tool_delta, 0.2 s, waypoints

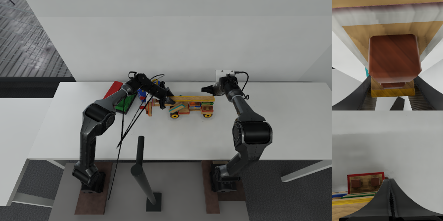R 262 723 583, 5 87 49, 100 -5 -2, 0. L 36 751 556, 73 68 3, -3 -1 100, 31. Camera 889, 0 84 54, 100 0 0

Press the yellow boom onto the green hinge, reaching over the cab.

R490476482506492493500 L500500500500500500469
